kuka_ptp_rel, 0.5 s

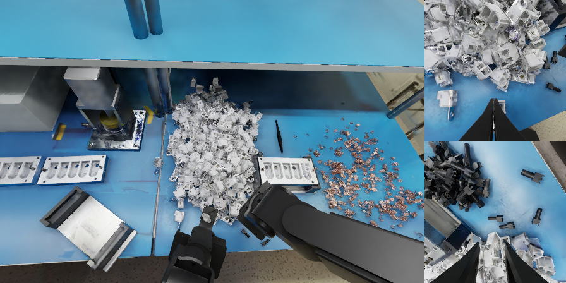R joints -89 27 134 -78 87 11 -42, 525 -222 58, 22 -10 -97, -68 70 -23, 29. L joints 30 4 -54 78 17 32 -59, 487 -95 54, 60 -25 -76, -37 -93 1, 0. Camera 432 -68 553, 50 -10 -86, -7 -99 8

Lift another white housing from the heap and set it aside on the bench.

R: PTP_REL {A1 2.18, A2 0.68, A3 -3.48, A4 2.14, A5 13.29, A6 -10.70, A7 -2.77}
R: GRIP(23.5)
L: PTP_REL {A1 0.30, A2 -0.03, A3 -1.26, A4 -0.04, A5 0.67, A6 0.86, A7 0.16}
L: GRIP(0.0)
